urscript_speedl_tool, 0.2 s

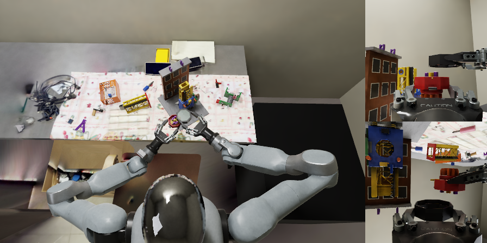R 5 1008 503, -76 -1 65, -65 1 -76, 72. L -44 1067 499, 63 -23 74, 76 1 -65, 65. Camera 1221, 0 90 43, 100 0 0

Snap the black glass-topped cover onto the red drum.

speedl(in_tool([0.003, 0.056, 0.046, -0.02, 0.00, 0.00]), a=5) # right
rq_move(175) # right
speedl(in_tool([0.000, 0.000, 0.000, 0.00, 0.00, 0.00]), a=5) # left
rq_move(196) # left
